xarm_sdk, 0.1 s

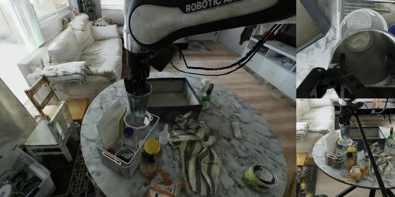R 714 165 268, 5 -3 -100, -41 91 -5, 60. Camera 370 431 585, 58 -53 -62, -65 -76 5
arm.set_servo_cartesian([713.8, 165.3, 268.4, -177.2, 1.6, -155.8])
arm.set_gripper_position(579)

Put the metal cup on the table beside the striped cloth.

arm.set_servo_cartesian([702.9, 168.1, 271.5, -179.4, 0.4, -154.8])
arm.set_gripper_position(583)
